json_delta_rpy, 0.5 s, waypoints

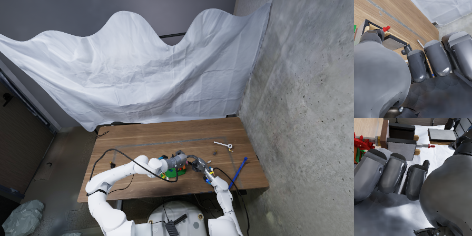R 446 -118 245, -6 95 30, -88 -20 44, 55, tips -76 -133 221, -75 -200 222, -31 -144 124, -10 -148 121, 4 -149 111. L 465 -42 303, 86 8 -50, 8 -100 -3, 42, tips -55 135 227, -53 189 229, -23 143 133, -4 147 129, 11 154 118. Camera -90 -40 1311, 67 -1 -75, -6 -100 -3

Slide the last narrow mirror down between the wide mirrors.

{"right": {"position": {"x": 1.8, "y": 0.1, "z": -0.8}, "rotation": {"roll": 0.0, "pitch": 0.0, "yaw": -0.2}, "grip": 0.61, "thumb": {"thumb_x": 0.0, "thumb_y": -0.1, "thumb_z": 0.0}, "index": {"index_x": 0.0, "index_y": 0.1, "index_z": 0.0}, "middle": {"middle_x": 0.0, "middle_y": -0.1, "middle_z": -0.1}, "ring": {"ring_x": 0.1, "ring_y": 0.2, "ring_z": 0.3}, "little": {"little_x": -0.1, "little_y": -0.2, "little_z": -0.2}}, "left": {"position": {"x": 6.6, "y": 1.1, "z": -17.3}, "rotation": {"roll": 1.1, "pitch": -0.1, "yaw": 1.1}, "grip": 0.00, "thumb": {"thumb_x": 0.0, "thumb_y": -0.1, "thumb_z": 0.0}, "middle": {"middle_x": -0.1, "middle_y": 0.1, "middle_z": -0.1}, "little": {"little_x": -0.1, "little_y": 0.1, "little_z": -0.1}}}
